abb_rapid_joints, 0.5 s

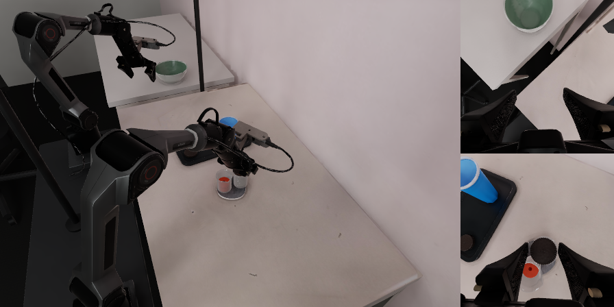R joints 31 112 -77 -5 33 5, 405 -59 78, 41 23 -88, 49 -87 0, 56. L joints 37 80 -52 3 49 -13, 230 480 144, 21 24 -95, 76 -65 0, 94. Camera 142 -600 702, 29 67 -69, 92 -39 0
T_ROB_R: MoveAbsJ [30.6,111.6,-76.7,-5.3,32.5,5.1], vmax, fine, tool0;
T_ROB_R: g_MoveTo 55.5;
T_ROB_L: MoveAbsJ [37.0,80.0,-52.3,2.6,49.3,-13.5], vmax, fine, tool0;
T_ROB_L: g_MoveTo 93.7;

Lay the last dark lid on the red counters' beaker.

T_ROB_R: MoveAbsJ [38.7,109.8,-79.4,-9.8,36.1,14.5], vmax, fine, tool0;
T_ROB_R: g_MoveTo 61.1;
T_ROB_L: g_MoveTo 93.8;
